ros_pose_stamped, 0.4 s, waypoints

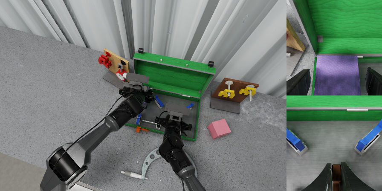R 465 -32 57, 73 4 -68, 6 -100 1, 10. L 525 138 92, 70 3 -71, 5 -100 1, 71. Camera 156 12 807, 43 13 -89, 29 -96 0
right_pose: {position: {x: 0.4648, y: -0.0323, z: 0.0569}, orientation: {x: -0.917, y: -0.030, z: -0.398, w: 0.009}}
right_gripper: {position: 0.0098}
left_pose: {position: {x: 0.5249, y: 0.1382, z: 0.0923}, orientation: {x: -0.924, y: -0.025, z: -0.381, w: 0.004}}
left_gripper: {position: 0.0706}

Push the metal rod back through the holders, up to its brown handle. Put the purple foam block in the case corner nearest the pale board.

right_pose: {position: {x: 0.4628, y: -0.0069, z: 0.0574}, orientation: {x: -0.918, y: -0.025, z: -0.396, w: 0.006}}
right_gripper: {position: 0.0000}
left_pose: {position: {x: 0.5184, y: 0.1402, z: 0.1098}, orientation: {x: -0.924, y: -0.028, z: -0.382, w: 0.006}}
left_gripper: {position: 0.0717}
